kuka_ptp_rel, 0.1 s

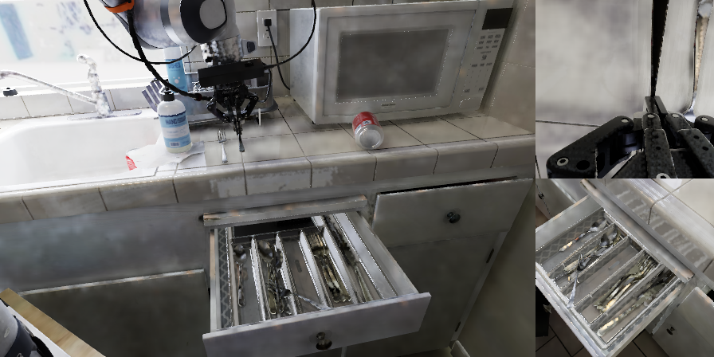R joints 16 8 -15 -121 -1 135 -37, 593 6 48, 11 -5 -99, -60 79 -11, 4. Camera 13 -414 311, 75 44 -50, 48 -87 -4

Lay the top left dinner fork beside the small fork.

PTP_REL {A1 -0.11, A2 0.63, A3 0.09, A4 -0.46, A5 0.27, A6 1.07, A7 -0.16}
GRIP(0.3)
